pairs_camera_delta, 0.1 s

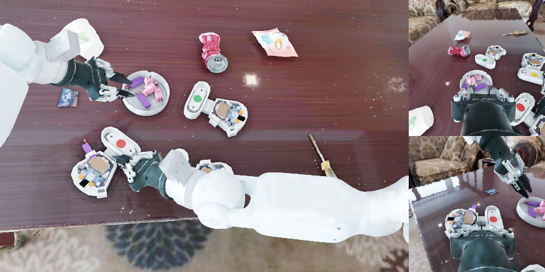R -201 49 888, -77 -22 60, 56 -70 45, 0. L -171 -108 909, 57 11 81, 24 93 -29, 32. Camera 866, 19 -42 -89

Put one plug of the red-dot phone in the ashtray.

L: position x=-9 y=+12 z=-10 rotation rx=-0.2 ry=-1.9 rz=+9.4 grip=+1
